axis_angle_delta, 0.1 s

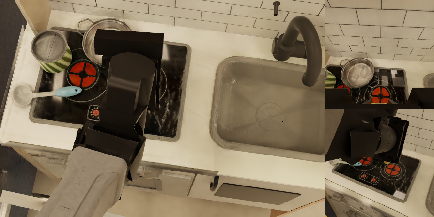R 377 -31 102, 81 5 -58, 7 -100 0, 29. Camera 98 -115 876, 29 4 -96, 14 -99 0

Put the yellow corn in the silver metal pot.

position: 0.3 3.5 -0.6; rotation: 0.00 0.00 1.00 10.2; gripper: 2.4
